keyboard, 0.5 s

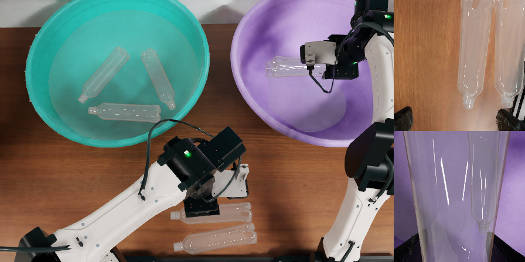R 319 736 471, -14 95 27, 0 -27 96, 49. L 3 736 144, 10 99 0, 8 -1 -100, 67. Camera 900, -2 93 37, 100 2 0

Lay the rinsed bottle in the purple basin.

R> d14 f15 w8 k1 q2 l3 x43 L> d4 f16 s11 e1 j2
